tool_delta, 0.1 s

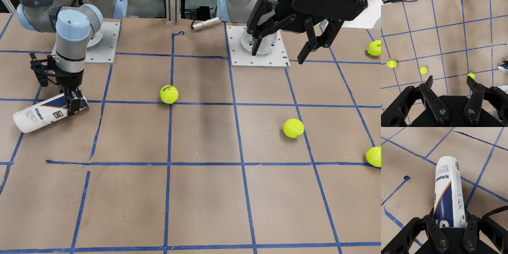R -383 671 451, -36 91 -23, -55 0 83, 74. L 189 317 345, -5 99 -9, -99 -4 14, 88. Camera 701, 5 87 50, 100 -6 0

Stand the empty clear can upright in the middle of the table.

R510500480500496500459
